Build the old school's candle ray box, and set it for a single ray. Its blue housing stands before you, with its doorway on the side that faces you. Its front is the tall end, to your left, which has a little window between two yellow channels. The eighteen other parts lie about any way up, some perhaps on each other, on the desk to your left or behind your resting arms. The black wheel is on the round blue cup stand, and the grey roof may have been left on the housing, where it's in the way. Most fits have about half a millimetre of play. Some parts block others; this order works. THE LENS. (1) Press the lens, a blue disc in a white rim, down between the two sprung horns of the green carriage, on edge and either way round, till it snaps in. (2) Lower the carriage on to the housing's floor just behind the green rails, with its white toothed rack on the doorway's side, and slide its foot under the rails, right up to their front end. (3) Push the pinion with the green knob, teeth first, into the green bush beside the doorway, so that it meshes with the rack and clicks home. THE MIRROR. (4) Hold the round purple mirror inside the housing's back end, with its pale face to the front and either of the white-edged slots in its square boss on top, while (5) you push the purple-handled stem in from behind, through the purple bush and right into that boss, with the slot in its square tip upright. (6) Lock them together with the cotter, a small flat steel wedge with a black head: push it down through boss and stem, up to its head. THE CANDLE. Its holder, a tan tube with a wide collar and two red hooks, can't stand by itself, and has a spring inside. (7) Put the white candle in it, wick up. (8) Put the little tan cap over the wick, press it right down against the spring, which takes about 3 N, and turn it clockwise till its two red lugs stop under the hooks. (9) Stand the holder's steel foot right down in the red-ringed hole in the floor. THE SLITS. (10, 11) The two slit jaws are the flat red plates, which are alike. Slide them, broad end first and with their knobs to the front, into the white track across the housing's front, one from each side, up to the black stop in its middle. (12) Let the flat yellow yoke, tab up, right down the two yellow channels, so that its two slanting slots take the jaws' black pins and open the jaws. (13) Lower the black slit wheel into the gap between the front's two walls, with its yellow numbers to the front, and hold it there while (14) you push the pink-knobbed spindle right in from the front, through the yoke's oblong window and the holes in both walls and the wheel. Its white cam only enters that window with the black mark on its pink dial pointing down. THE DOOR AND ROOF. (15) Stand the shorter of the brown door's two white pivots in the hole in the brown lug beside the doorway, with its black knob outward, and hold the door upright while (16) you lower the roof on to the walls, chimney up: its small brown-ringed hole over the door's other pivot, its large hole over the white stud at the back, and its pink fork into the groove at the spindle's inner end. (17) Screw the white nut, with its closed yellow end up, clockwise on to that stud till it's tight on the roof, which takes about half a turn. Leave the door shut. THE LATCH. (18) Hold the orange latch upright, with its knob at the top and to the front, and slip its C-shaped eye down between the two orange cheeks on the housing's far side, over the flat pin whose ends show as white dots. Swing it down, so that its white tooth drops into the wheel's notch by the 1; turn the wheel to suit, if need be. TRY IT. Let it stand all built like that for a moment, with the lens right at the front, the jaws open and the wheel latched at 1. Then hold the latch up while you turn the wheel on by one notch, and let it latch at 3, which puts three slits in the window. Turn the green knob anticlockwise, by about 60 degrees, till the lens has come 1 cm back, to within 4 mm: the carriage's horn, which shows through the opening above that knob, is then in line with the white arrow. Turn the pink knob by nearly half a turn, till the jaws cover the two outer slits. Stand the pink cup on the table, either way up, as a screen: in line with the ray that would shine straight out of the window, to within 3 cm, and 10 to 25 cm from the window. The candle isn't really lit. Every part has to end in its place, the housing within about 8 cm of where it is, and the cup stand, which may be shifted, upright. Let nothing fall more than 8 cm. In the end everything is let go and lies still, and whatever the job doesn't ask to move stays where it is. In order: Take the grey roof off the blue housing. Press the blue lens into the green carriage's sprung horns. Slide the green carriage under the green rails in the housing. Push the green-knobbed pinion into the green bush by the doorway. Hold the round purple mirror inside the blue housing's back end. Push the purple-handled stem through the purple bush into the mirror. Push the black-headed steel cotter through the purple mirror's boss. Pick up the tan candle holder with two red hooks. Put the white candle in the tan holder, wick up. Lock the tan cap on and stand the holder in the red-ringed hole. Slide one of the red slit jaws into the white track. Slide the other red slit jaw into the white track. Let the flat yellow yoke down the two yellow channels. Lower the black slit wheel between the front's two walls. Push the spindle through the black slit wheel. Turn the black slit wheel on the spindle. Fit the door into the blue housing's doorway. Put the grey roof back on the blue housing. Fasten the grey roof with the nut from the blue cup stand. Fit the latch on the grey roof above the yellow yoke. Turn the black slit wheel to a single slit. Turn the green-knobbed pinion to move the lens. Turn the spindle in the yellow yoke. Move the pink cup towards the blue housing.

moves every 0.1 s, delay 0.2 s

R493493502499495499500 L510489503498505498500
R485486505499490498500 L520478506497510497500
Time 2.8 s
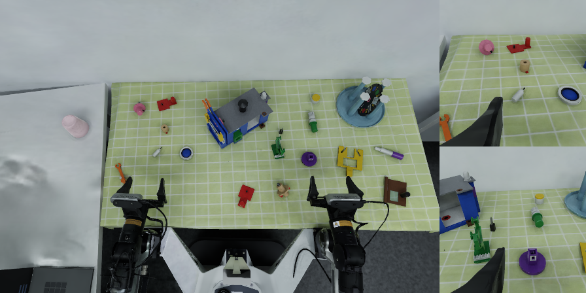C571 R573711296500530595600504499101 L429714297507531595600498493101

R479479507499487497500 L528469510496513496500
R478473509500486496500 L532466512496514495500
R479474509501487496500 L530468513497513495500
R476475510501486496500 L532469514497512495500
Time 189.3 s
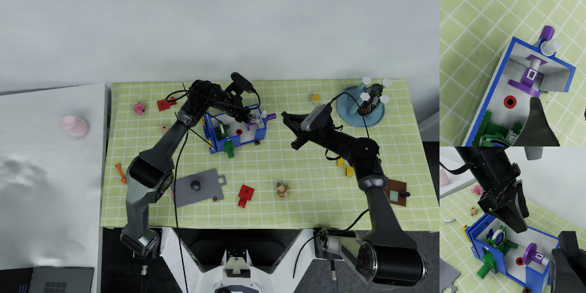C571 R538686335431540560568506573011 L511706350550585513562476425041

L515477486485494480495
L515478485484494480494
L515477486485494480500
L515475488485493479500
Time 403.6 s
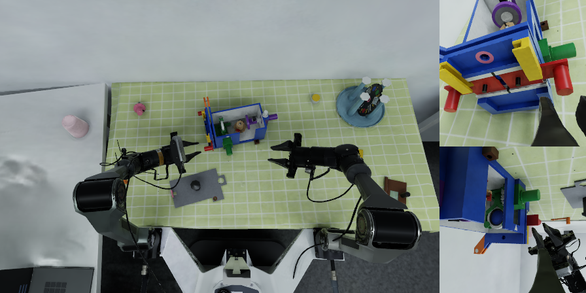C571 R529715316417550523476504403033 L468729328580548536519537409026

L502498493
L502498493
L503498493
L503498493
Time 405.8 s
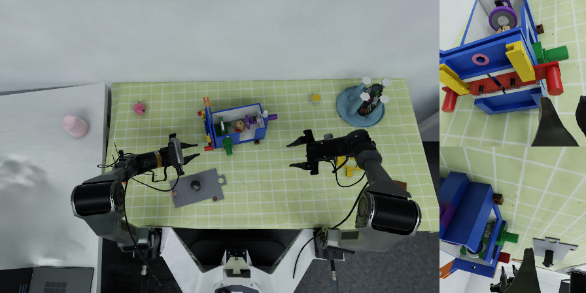C571 R548725317431572507515524404057 L468728326581547535518536409026

R543517502506480486512
R544517502506480487509
R531512501504486491505
R531511501504486491509
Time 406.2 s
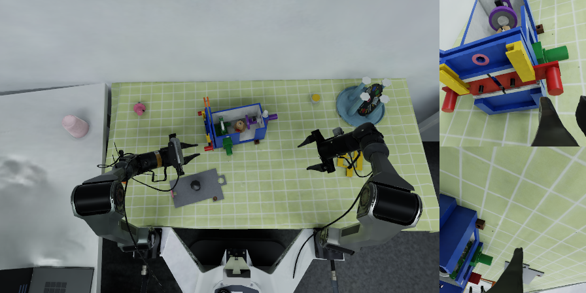C571 R561730318443582499538525411073 L468728326581547535518536409026

R534511502505484489509
R538511502507481488512
R540511501508480487509
R540510501508480486512
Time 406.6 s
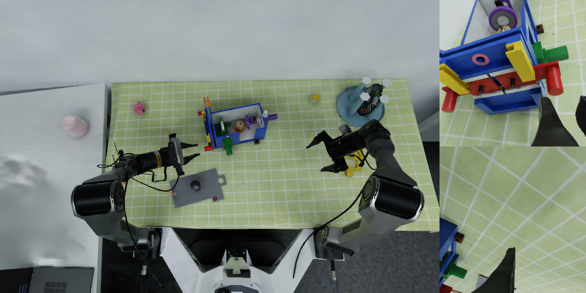C571 R571734318453588494554524420086 L468728326581547535518536409026

R539508502509480486508
R539506503509480486500
R538505503509480486500
R538503503508480486500
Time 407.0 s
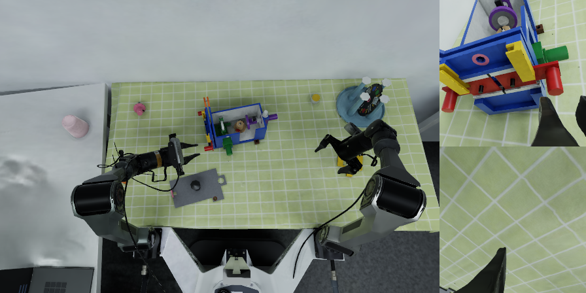C571 R583737316466594493573521435099 L468728326581547535518536409026

R537500504508480486500
R526499504506486490500
R524497505506487490500
R523496505506487491500
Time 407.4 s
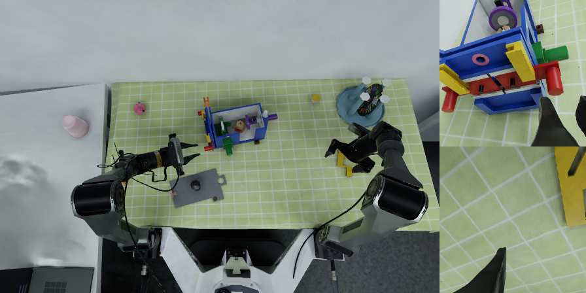C571 R593738315480598493587515453099 L468728326581547535518536409026

R523496505506487491500
R518496505505491493500
R516496504504492493500
R514496504503492494500
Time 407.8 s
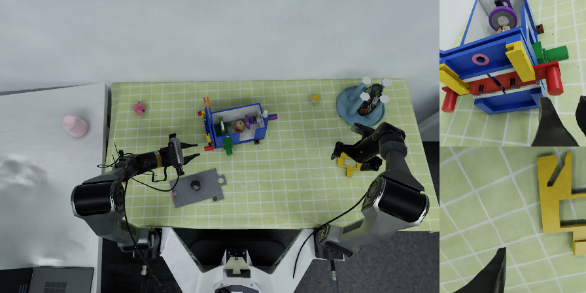C571 R599738315487599494593510465099 L468728326581547535518536409026

R515497503503492494500
R515497504503492494500
R515496504504493494500
R514496504504493494500
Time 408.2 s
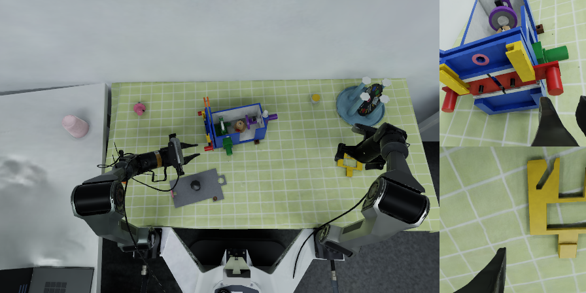C571 R602738315492600495596506472099 L468728326581547535518536409026

R511496504503494495500
R508497503502496496500
R506498503502497497500
R505498503502498498500
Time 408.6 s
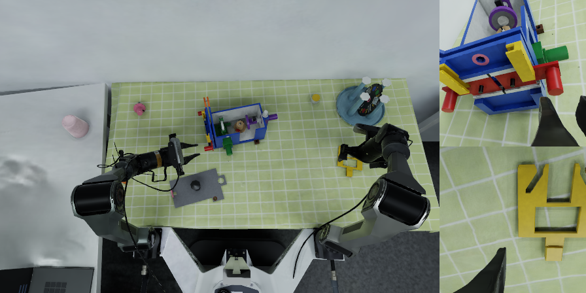C571 R605737315496600496597503477099 L468728326581547535518536409026

R504498503502498498500
R504498503502499498500
R503498503
R502499502
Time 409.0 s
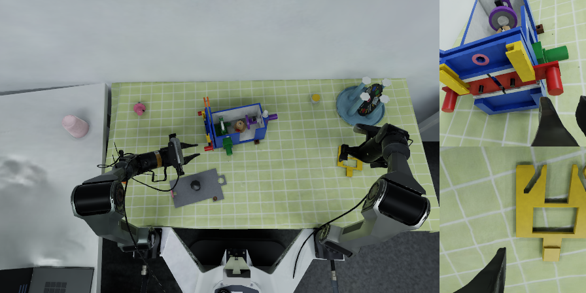C571 R605737315497600497598502478099 L468728326581547535518536409026

hold
hold
hold
R499510500
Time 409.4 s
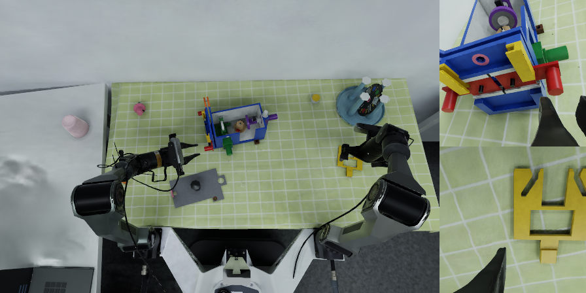C571 R606737316498600498598501479099 L468728326581547535518536409026

R498519501
R497518500
R496521498498500500500
R496522498
R496522498
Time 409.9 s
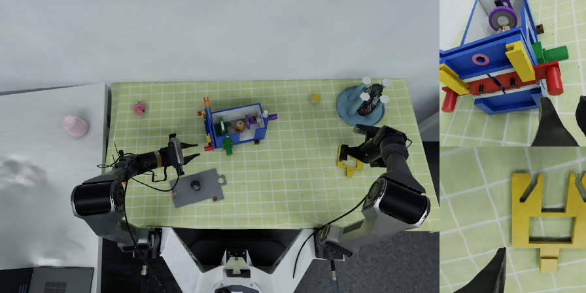C571 R607740317500600500598500479099 L468728326581547535518536409026

R495516498
R495514498
R496513498
R496514498
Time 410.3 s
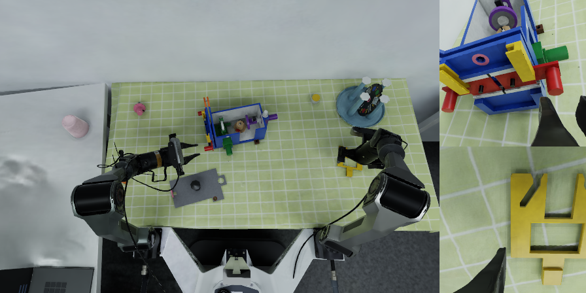C571 R607745317500600499598500479099 L468728326581547535518536409026

R496512497
R496512497
R496512497
R496512497
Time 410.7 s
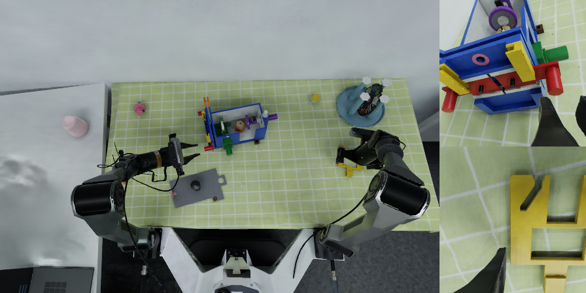C571 R607747317500600499598500479099 L468728326581547535518536409026

R496511497
R496509497
R496507497
R495506497
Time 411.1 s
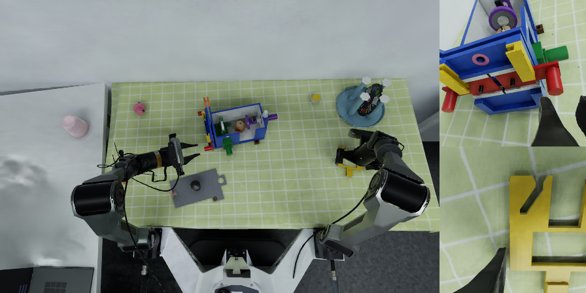C571 R607749317500600499598500479099 L468728326581547535518536409026

R495506497
R495506497
R496504497
R498502499
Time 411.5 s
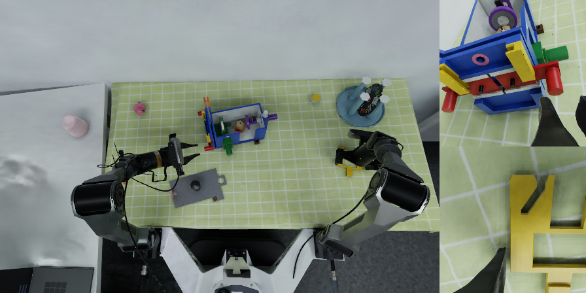C571 R606750316500600499598500479099 L468728326581547535518536409026

hold
hold
hold
hold
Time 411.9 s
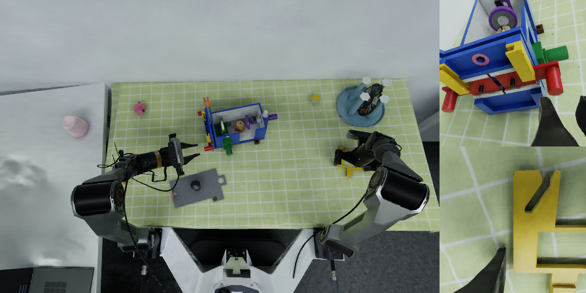C571 R606751316500600498598500479099 L468728326581547535518536409026

R500501500
R500503500
R500502500
R500502500
R500502500
R500502500
R500502500
R500502500
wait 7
R499502499
R498501499
R498501499
R498501499
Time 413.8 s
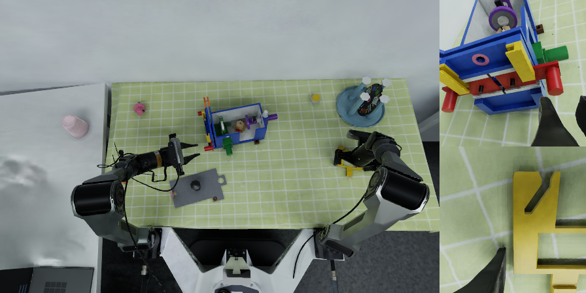C571 R606751316500600498598500478099 L468728326581547535518536409026

R499501499500499500477
R499501498500499500477
R498501498499499500488
R498501497499499500489
